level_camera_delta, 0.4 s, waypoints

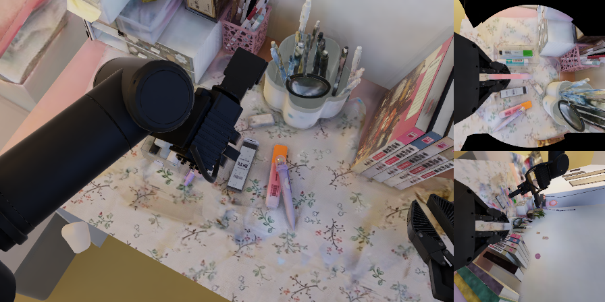R 259 612 176, -32 24 92, 94 -3 33, 21. L -25 765 322, -1 96 29, 88 14 -45, 15. Camera 833, 0 92 38, 100 0 0

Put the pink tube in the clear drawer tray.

R500500500500500500501 L459488530496496491494
